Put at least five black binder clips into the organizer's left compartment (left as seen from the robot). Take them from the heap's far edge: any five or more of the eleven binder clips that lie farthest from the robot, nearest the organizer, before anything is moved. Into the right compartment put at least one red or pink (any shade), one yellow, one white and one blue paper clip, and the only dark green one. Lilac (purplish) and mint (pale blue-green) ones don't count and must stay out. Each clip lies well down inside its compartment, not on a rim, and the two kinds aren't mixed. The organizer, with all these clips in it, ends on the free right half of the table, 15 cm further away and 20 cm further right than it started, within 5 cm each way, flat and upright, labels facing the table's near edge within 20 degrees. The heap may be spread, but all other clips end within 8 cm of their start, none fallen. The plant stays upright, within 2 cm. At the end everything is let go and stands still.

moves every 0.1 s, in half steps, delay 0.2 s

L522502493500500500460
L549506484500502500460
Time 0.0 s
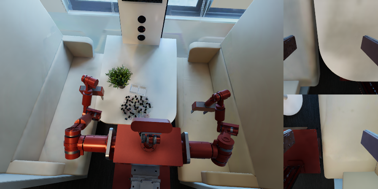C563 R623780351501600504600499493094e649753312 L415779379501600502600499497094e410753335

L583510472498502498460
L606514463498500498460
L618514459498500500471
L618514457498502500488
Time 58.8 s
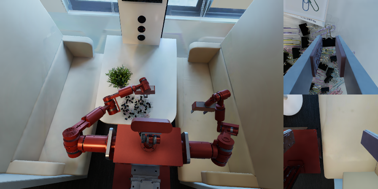C563 R623780351501600504600499493094e649753312 L517788391512599510599488498018e451722350

L409468562504516506490
L409496560504512506490
L418512556504510506490
L450536536502506504490
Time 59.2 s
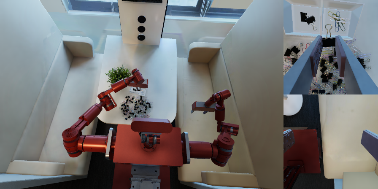C563 R623780351501600504600499493094e649753312 L500778402509599512599493486018e443718354

L477552515
L492552504e499538488
L498550500e505536486
L498544500
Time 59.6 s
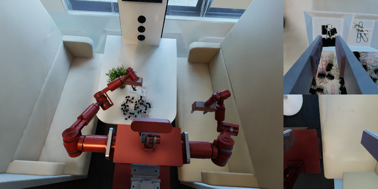C563 R623780351501600504600499493094e649753312 L491785409508599513598495482018e437720355

L500536498
L500524500
L500514500
L500508500500502500514
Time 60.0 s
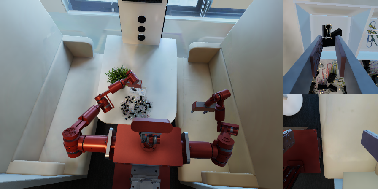C563 R623780351501600504600499493094e649753312 L491793409508599513598495483018e438725353

L500506500500502500506
hold
hold
hold
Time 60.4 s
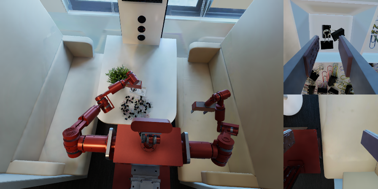C563 R623780351501600504600499493094e649753312 L491795409508599513598495482026e438726352

hold
L500476500
L500454500
L487450483498524502504
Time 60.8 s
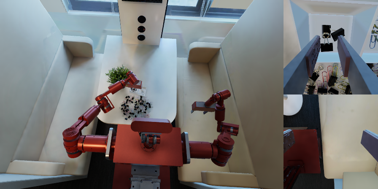C563 R623780351501600504600499493094e649753312 L490795409507599512598495482024e437725353

L474454463494546506500
L460480448492566510500
L455502438491584512500
L460534450490576510500e478532491
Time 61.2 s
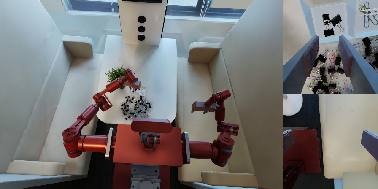C563 R623780351501600504600499493094e649753312 L488786405507599509594496465027e434723354

L470554465492562508500e493540484
L487548483496534506500
L498536496498510502500
L500522500
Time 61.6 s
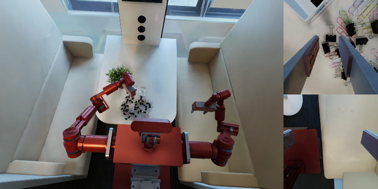C563 R623780351501600504600499493094e649753312 L480792394502600500559499419027e428729353

L500514498e510518490
L500506500e510514492
hold
hold
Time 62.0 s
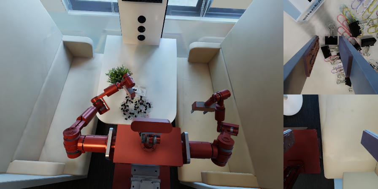C563 R623780351501600504600499493094e649753312 L480796394501600500556500417027e429731352

hold
L506502498500504500500
L510504498500508500500
L506508500
L502512500
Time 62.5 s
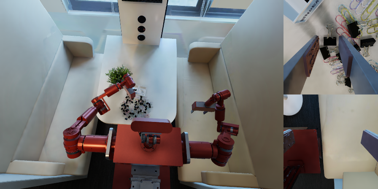C563 R623780351501600504600499493094e649753312 L480797394501600500555499416027e430732351

L500508500
L500506500
L500506500e508512494
L500504500500500500473e508510494
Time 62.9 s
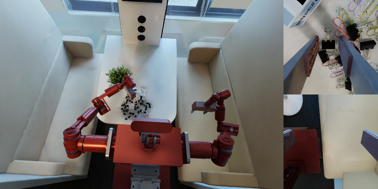C563 R623780351501600504600499493094e649753312 L481798394501600500554499416027e431733351

L500502500500500500473
L500500500500500500483
L500500500500500500483
L500500500500500500483
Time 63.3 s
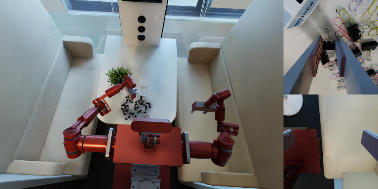C563 R623780351501600504600499493094e649753312 L481799394501600500553500415018e431734350

L500496500
L500490500
L500484500
L500482500
L500482500
L500482500
L500488500
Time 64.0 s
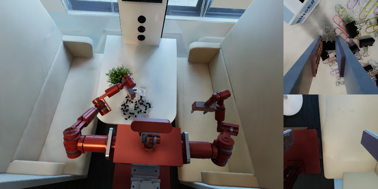C563 R623780351501600504600499493094e649753312 L481797393501600500553499415018e431733350

L500496502
hold
hold
hold
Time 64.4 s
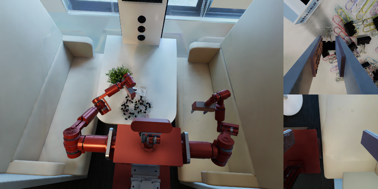C563 R623780351501600504600499493094e649753312 L481795393501600500553499415018e431732351

L502478500502478498490
L500460500506456494490
L509458512508436492490
L517462525508420490490
L528476537509420488490
L536488546509424488490
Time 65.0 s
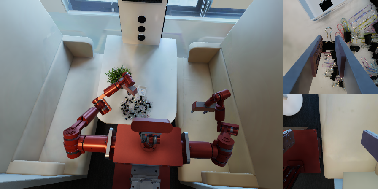C563 R623780351501600504600499493094e649753312 L482787396505600506582499442018e432732351

L536502546504456494490e528468509
L536512544502488498490e525450517
L524522533
L515530519
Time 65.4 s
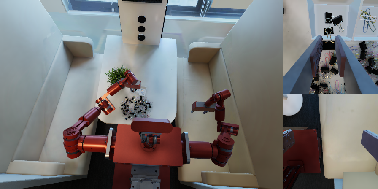C563 R623780351501600504600499493094e649753312 L489786405508599512598495481018e438730350

L506532508
L502530502
L500522498e492496504
L500514500e490490506
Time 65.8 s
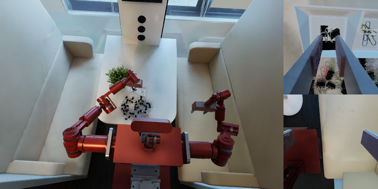C563 R623780351501600504600499493094e649753312 L492791409508599513598494482018e441727351

L498508500500500500514
L500504500500500500508
hold
hold
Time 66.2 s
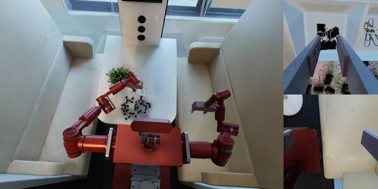C563 R623780351501600504600499493094e649753312 L492794408508599513598494481025e440727351

hold
hold
L500478500
L500456500
